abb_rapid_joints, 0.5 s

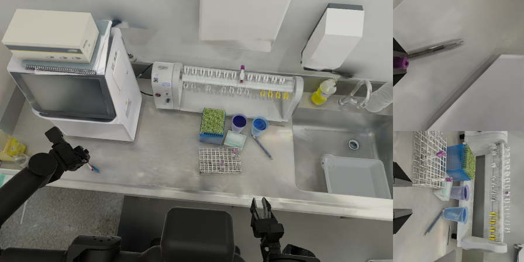R joints 10 -85 70 -140 -28 -30 -63, 257 -224 115, 95 16 -27, 17 -99 0, 29. L joints -18 98 -41 -110 151 18 50, 373 492 75, 26 11 -96, 69 -72 10, 14. Camera 62 6 1159, 41 3 -91, 9 -100 1
T_ROB_R: MoveAbsJ [10.1,-85.0,69.8,-139.7,-27.8,-29.8,-63.1], vmax, fine, tool0;
T_ROB_R: g_MoveTo 29.3;
T_ROB_L: MoveAbsJ [-17.9,97.6,-41.3,-109.5,150.9,18.0,50.5], vmax, fine, tool0;
T_ROB_L: g_MoveTo 13.9;

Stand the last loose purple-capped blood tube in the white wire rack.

T_ROB_R: g_MoveTo 30.1;
T_ROB_L: MoveAbsJ [-14.6,101.7,-41.2,-128.8,139.6,5.1,49.7], vmax, fine, tool0;
T_ROB_L: g_MoveTo 0.0;
